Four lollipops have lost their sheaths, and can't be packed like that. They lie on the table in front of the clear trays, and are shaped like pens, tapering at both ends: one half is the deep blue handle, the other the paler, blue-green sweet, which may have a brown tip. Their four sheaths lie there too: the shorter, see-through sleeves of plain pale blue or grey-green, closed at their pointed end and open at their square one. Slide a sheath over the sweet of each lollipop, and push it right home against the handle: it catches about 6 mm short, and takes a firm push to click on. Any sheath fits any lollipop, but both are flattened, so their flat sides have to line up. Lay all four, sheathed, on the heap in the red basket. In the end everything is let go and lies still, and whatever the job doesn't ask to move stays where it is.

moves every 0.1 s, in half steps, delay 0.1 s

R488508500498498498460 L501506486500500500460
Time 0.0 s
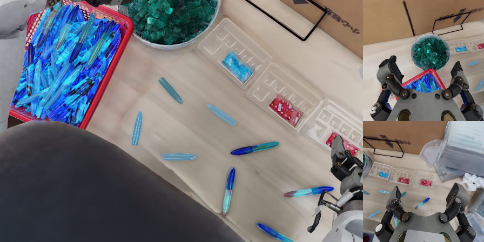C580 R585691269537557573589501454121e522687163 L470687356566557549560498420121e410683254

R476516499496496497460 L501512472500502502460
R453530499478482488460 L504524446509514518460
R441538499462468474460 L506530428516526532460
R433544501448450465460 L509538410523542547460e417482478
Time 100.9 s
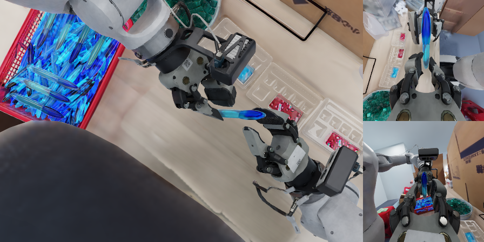C580 R528659277436443552552519583033e584638185 L516668282563556446446482418013e403599317

R553534457482506468500 L435502542504500501490
R568542446473508450500 L410514554510498510490
R569546440468506437500 L395520559515498517490e409520466
R573544437465502430500 L389528560518496522490e410524462
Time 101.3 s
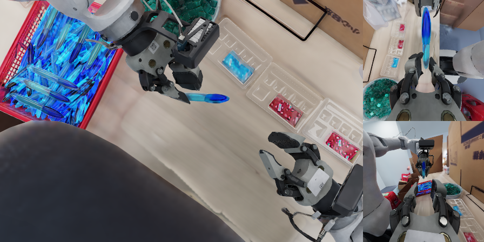C580 R537669267424479561559516579033e586631169 L498671292558564449446483417013e390600313

R573540441465500428500 L389532556520494524490
R572538443467498428500 L388538552523496527490
R570538442468496433500 L390542552525498529490
R561532449474494446500 L391546548526498532490
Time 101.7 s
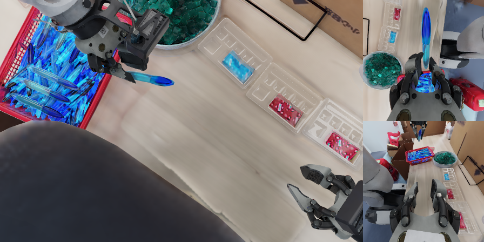C580 R550681254426536556562506578033e584621151 L475680302543582463451487414013e376604305

R551526457481494460500 L393548546526496532490
R534520470489496475500 L394554542524496531490
R524512480494498487500 L396558543525496529490
R512504490499498494500 L397566539525496529490
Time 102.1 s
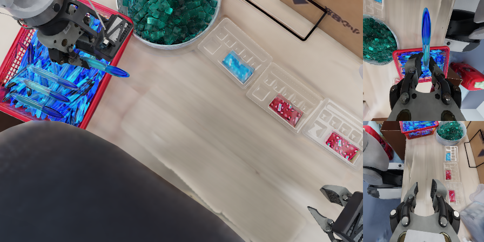C580 R557686247433556549559502580033e582619145 L453691312523596481455493411013e369608299

R507500497 L397574535523496529490
R504496501 L405584528518496524490
R504496501 L409590527516498521490
R504498501 L429588519509498516490
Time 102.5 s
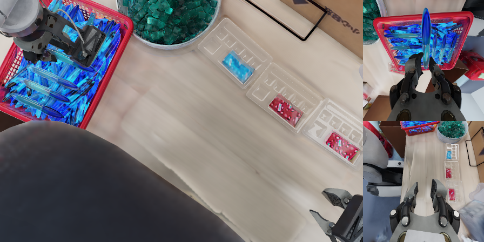C580 R558686247433557548559501581033e581619145 L434708320506600498457500410013e366611296

R504498503 L449584508502498509490
L471564504
L482548500
L494524501
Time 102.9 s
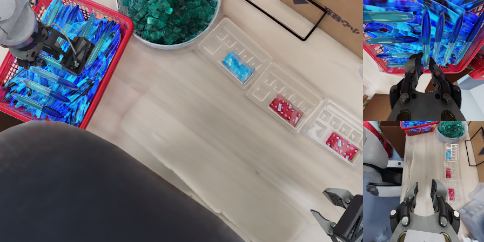C580 R558686247433557548559501581033e581619145 L428721321502600499458500409013e367611298

L494508499e498510498
Le493510495
hold
hold
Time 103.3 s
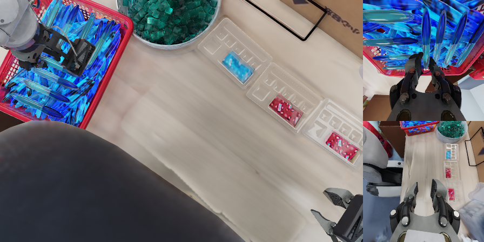C580 R558686247433557549559501581033e581619145 L428722321502600499457500410013e368612299

hold
hold
hold
hold
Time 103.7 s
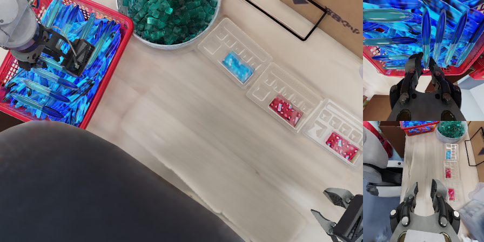C580 R558686247433557549559501581033e581619145 L428722321502600499457500409013e368612298

hold
L500500500500500500514
L500500500500500500514
L500500500500500500512
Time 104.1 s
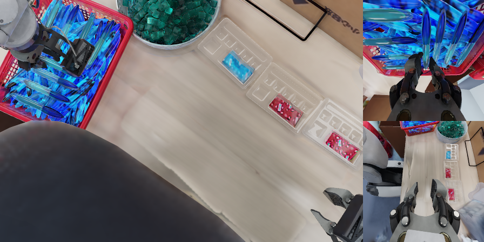C580 R558686247433557549559501581033e581619145 L428722321502600499458500409024e368612298

hold
hold
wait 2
L500488500
L500474502
